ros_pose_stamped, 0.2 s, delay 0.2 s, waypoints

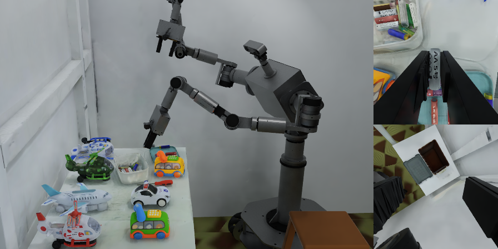R 416 -404 373, 31 3 -95, 65 -73 19, 72. L 666 154 81, 43 -6 -90, -15 -99 0, 13. Camera 1057 1743 766, -32 -88 -34, -94 34 0
right_pose: {position: {x: 0.4162, y: -0.4044, z: 0.3726}, orientation: {x: 0.919, y: 0.363, z: 0.150, w: 0.044}}
right_gripper: {position: 0.0719}
left_pose: {position: {x: 0.6655, y: 0.1540, z: 0.0811}, orientation: {x: 0.973, y: -0.071, z: 0.220, w: 0.015}}
left_gripper: {position: 0.0131}

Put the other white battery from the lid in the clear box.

right_pose: {position: {x: 0.4162, y: -0.4044, z: 0.3726}, orientation: {x: 0.919, y: 0.362, z: 0.150, w: 0.044}}
left_pose: {position: {x: 0.7480, y: 0.2774, z: 0.0811}, orientation: {x: 0.968, y: -0.054, z: 0.247, w: 0.013}}
left_gripper: {position: 0.0086}
